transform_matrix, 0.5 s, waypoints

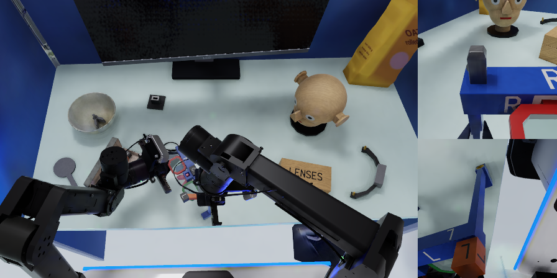R 211 4 173, 0 25 -97, -100 -7 -2, 12. L 347 68 97, 47 -85 -24, -88 -48 0, 8. Camera -4 -5 864, 46 -1 -89, -2 -100 0
right matrix: 0.075 -0.997 -0.002 0.211 -0.966 -0.073 0.246 0.004 -0.246 -0.016 -0.969 0.173; gripper: 0.012
left matrix: 0.114 -0.877 0.467 0.347 -0.211 -0.481 -0.851 0.068 0.971 -0.001 -0.240 0.097; gripper: 0.008

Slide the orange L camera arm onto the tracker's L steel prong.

right matrix: 0.066 -0.998 -0.003 0.210 -0.971 -0.065 0.229 0.004 -0.229 -0.012 -0.973 0.172; gripper: 0.027
left matrix: 0.115 -0.876 0.468 0.348 -0.210 -0.482 -0.851 0.068 0.971 -0.001 -0.239 0.097; gripper: 0.000
